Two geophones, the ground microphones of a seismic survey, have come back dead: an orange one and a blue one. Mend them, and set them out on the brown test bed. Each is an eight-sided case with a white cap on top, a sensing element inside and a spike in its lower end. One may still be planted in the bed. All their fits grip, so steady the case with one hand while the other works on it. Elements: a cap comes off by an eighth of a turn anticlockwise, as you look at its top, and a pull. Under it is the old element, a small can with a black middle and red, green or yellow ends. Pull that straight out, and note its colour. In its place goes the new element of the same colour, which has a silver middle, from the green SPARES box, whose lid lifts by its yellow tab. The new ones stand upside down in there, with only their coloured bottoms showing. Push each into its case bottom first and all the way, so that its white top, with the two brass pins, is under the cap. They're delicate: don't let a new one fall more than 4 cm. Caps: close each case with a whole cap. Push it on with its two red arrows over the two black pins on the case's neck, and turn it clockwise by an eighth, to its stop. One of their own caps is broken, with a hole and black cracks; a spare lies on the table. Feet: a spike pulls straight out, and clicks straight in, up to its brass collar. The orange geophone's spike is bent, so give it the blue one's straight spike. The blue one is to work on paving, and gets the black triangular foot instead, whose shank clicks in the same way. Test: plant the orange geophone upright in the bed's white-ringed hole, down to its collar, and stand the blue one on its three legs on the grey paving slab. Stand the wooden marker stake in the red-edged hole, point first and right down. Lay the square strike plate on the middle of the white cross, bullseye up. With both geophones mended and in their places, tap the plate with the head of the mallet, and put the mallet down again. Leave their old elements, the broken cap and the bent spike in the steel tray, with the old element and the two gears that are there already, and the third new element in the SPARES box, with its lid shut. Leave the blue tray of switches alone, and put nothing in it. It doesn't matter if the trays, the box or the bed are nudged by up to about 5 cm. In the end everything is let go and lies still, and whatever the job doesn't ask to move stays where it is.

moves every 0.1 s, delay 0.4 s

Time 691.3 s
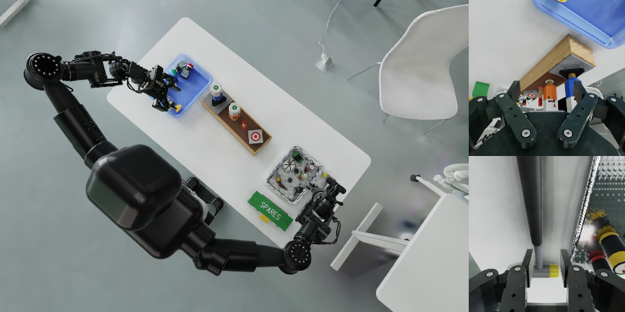C579 R594815272525592531422500563032e545725211 L443778362557582490482501402078e365686348

R471481510503496498500
R482488506502497499500
R483488506502497499500
R477484508503496498500
R470481512503495498500
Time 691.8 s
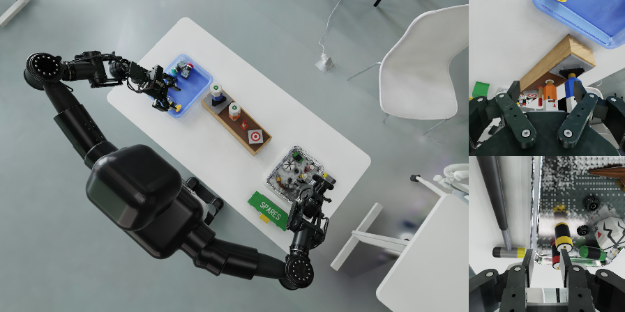C579 R578804278525589538417499556032e544719202 L443778362557582490482501402078e365686348

R482488506502498498500
R482487508503497498500
R477484509503496498500
R473482511503496498500
R483487507502497499500
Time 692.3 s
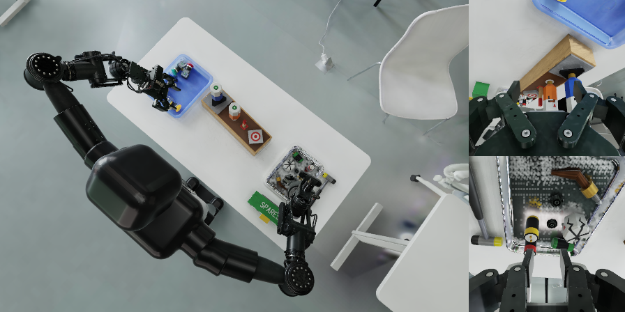C579 R568798282525587543414500551032e543716200 L443778362557582490482501402078e365686348

R485489506502497499500
R486489506
R486490507502498499500
R489491506502498499500
R491493504
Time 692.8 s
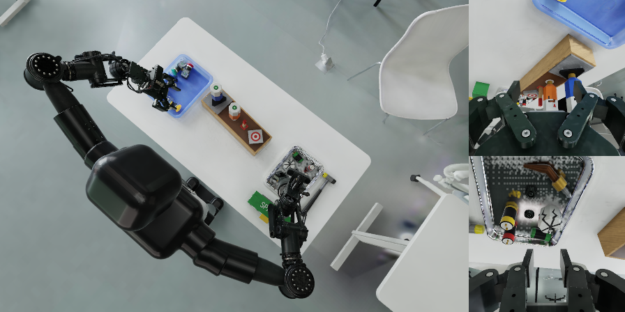C579 R558792286525585547411500546032e543715199 L443778362557582490482501402078e365686348

R493494504501499499500e501492503
R493495504e501491503
R495494503501498499500
R496494503
R495496502
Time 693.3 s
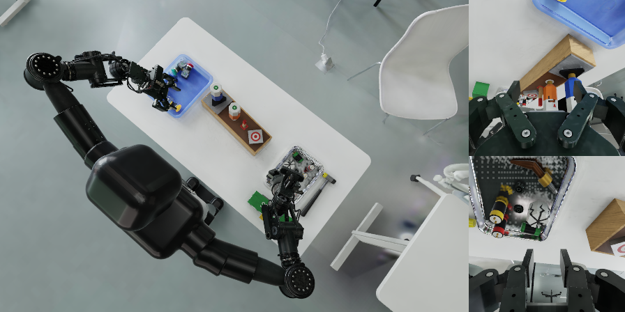C579 R552788288524583549410500544032e543714199 L443778362557582490482501402078e365686348

R496497501
R498498502
hold
hold
hold
